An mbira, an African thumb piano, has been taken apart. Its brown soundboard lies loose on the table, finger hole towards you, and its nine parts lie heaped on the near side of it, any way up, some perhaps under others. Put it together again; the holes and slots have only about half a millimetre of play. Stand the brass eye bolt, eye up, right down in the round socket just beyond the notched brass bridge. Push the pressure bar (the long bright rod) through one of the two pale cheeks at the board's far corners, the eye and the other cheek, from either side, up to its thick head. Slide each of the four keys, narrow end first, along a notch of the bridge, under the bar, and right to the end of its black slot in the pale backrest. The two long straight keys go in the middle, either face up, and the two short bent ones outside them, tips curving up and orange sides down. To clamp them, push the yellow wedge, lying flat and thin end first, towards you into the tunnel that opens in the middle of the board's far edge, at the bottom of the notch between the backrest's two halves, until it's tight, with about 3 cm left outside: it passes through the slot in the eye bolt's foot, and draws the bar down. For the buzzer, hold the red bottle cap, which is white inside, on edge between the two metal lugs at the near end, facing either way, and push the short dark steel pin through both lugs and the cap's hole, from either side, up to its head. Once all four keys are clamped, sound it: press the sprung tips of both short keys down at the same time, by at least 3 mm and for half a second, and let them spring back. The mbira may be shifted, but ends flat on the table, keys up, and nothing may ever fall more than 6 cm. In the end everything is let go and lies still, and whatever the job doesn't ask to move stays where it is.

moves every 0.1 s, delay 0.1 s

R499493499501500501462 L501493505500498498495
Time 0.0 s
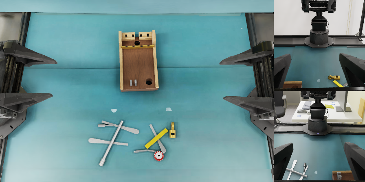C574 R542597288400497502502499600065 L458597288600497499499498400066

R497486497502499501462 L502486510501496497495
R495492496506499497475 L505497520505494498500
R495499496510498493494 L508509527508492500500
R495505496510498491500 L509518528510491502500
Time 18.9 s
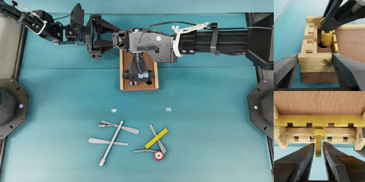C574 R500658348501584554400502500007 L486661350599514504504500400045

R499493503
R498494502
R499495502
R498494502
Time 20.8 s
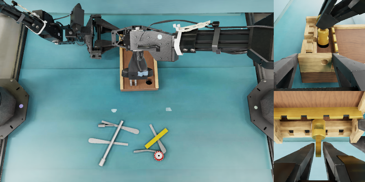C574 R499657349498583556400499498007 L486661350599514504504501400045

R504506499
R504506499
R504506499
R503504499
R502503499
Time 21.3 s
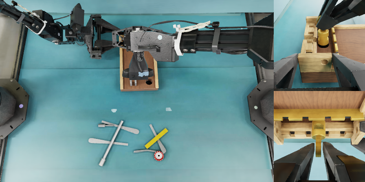C574 R499657349498583556400500498007 L486661350599514504504501400045

R501502499
R501502499
hold
hold
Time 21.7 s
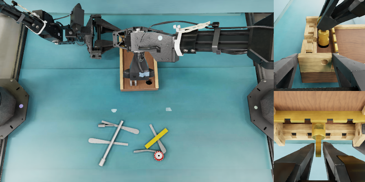C574 R500658349499583556400500497007 L486661350599514504504501400045

hold
R499502500500499500495
R500504500499498500495
R500505500
R501504501
R500505501
R501508501
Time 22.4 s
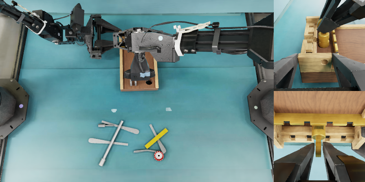C574 R499659349498583555400500496007 L486661350599514504504501400045

R500509500
R500512499
R500500500
hold
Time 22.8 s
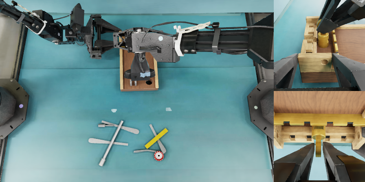C574 R500659349497583556400500495007 L486661350599514504504501400045

hold
hold
hold
R498502500
R499504500
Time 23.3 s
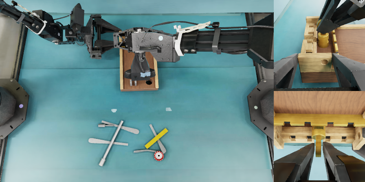C574 R500659349498583555400500495007 L486661350599514504504501400045

R498505499
R498505499
R498508499
R498509499
R498511499
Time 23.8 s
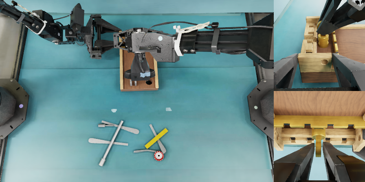C574 R500660349498583555400500496007 L486661350599514504504501400045

R499512499
R499512499
R499513499
R499511500
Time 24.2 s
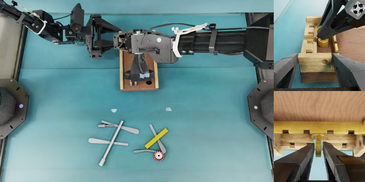C574 R500662349498583555400500496007 L486661350599514504504501400045

R499508499
R499506499
R499506499
R499506499
R499506499
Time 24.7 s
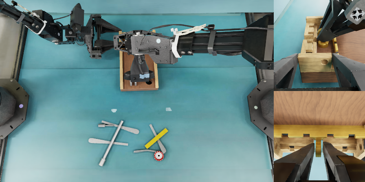C574 R499663349498583555400500496007 L486661350599514504504501400045

R500500500
hold
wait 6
R500500500500500500514 L499500501500499500521
R500499500500500500511 L499500502500499500521
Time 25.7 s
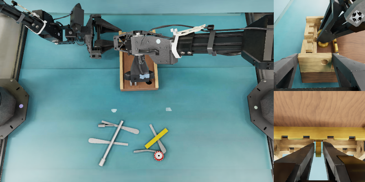C574 R499664349498583555400500496008 L486661351599514504504501400045

R500493499500500500508 L495490503500499500518
R501488497 L491482502
R502477496501501502500 L488472499
R502467496501500505500 L485468498
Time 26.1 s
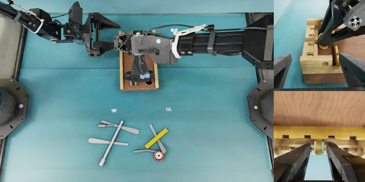C574 R500662349498583555400500496017 L484657351599514505504502400064

R503472495501501511500 L487475483498495501500
R505482496500502514500 L489483471496491503500
R503489497499501515500 L493488464495490504500
R505492500499502514500 L497495459496489504500
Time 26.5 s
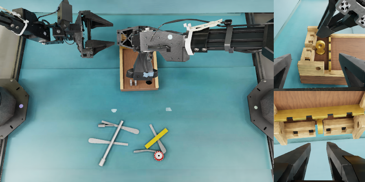C574 R501655348489582556401488497017 L480650346598517512512500401064

R506493502498503514500 L498500458496488504500
R507496503498503514500 L498503456495488504500
R505496502498502511500 L498502469496491503500
R505497501497502510540 L497503470496490503460
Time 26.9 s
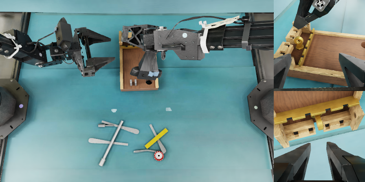C574 R503654348476581554404471501017 L480650329594523524525498403064

R506497501497503511540 L496505469495488504460
R507497502496504513529 L498505458495488504468
R505498502497503510510 L498504468496492503487
R505499501496502510500 L496505470495491503495
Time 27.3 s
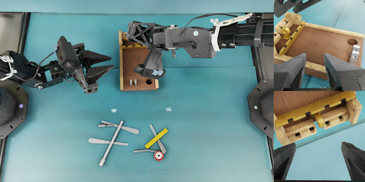C574 R504653348468579552409460504059 L480651319590527534536497407021

R506499501495503511500 L495506470495488503500
R506498501494504513500 L497506459495488504500
R505498502496503510500 L499504468496492503500
R505499502496503510500 L500502470496490502500
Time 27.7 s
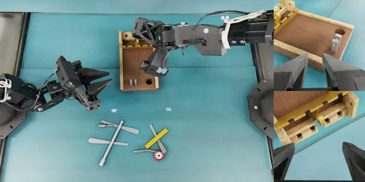C574 R506653349458577549416447510060 L478653306583534544548496412019

R506499501494503511500 L499502469496488502500
R507500501493504512500 L500503457496488503500
R505500502495503509500 L500504468497492502500
R505500501494503509500 L500505470496491502500
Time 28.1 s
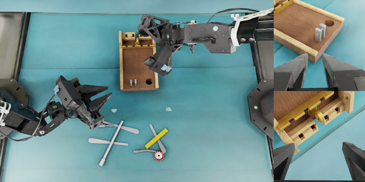C574 R507653349451574546422439516060 L478653297576538552558495419019

R505500500493504510500 L500505468497488503500
R506499501492505512500 L500505458496488504500
R504501501494503509500 L500504466497492503500
R505500501494503508500 L499504469497491503500
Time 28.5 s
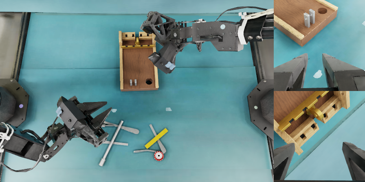C574 R509652349444571542430432523060 L478655285567543560568495427019

R505501501492504510500 L499505466497489503500
R506501501490504511500 L500505458497488503500
R505501502492504509500 L500503467498492502500
R505501501491504509500 L499505468497491503500
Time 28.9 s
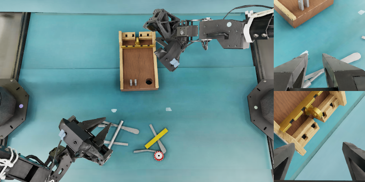C574 R511652349438568539439427530060 L477656274557548567577497437019

R506501500490504510500 L500506465497488503500
R507501501489503511500 L500507459497487504500
R508501502487503512500 L499511463496487504500
R509501502486504514500 L499517471496486504500
